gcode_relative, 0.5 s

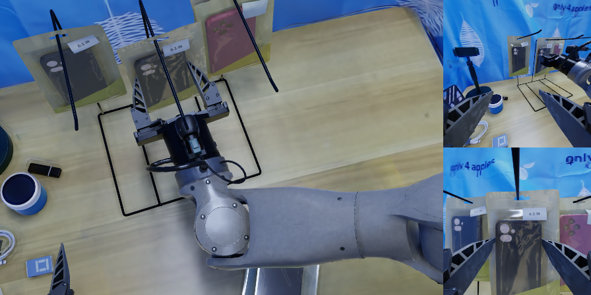R 513 67 210, 96 21 19, 21 -98 0, 75. L 277 269 183, 96 -18 -22, -19 -98 0, 82. Camera 103 37 859, 39 -6 -92, -14 -99 0

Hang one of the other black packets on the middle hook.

T1 G91 G1 X12.1 Y1.8 Z0.0 A0.0 B0.2 C-1.0 S34.7
T2 G91 G1 X0.0 Y0.0 Z0.0 A0.0 B0.0 C0.0 S82.6
